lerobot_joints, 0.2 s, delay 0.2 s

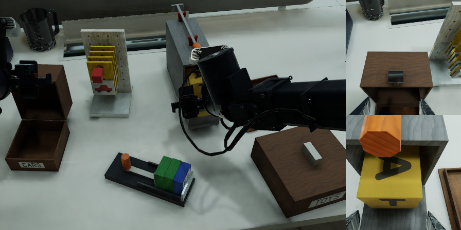R joints 30 109 74 -3 20 16, 478 -88 92, 78 7 -62, 9 -100 0, 59. L joints -4 93 72 -13 6 5, 481 258 183, 80 -15 -58, -18 -98 1, 45. Camera -37 54 602, 67 -10 -73, -14 -99 0
{"right_j1.pos": 29.7, "right_j2.pos": 109.3, "right_j3.pos": 73.7, "right_j4.pos": -2.9, "right_j5.pos": 20.3, "right_j6.pos": 15.6, "right_grip.pos": 67, "left_j1.pos": -4.1, "left_j2.pos": 93.0, "left_j3.pos": 72.3, "left_j4.pos": -13.0, "left_j5.pos": 5.8, "left_j6.pos": 4.8, "left_grip.pos": 51}

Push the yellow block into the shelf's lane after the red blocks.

{"right_j1.pos": 29.3, "right_j2.pos": 110.2, "right_j3.pos": 74.9, "right_j4.pos": -3.2, "right_j5.pos": 20.0, "right_j6.pos": 15.4, "right_grip.pos": 27, "left_j1.pos": -4.1, "left_j2.pos": 93.0, "left_j3.pos": 72.3, "left_j4.pos": -13.0, "left_j5.pos": 5.8, "left_j6.pos": 4.8, "left_grip.pos": 51}
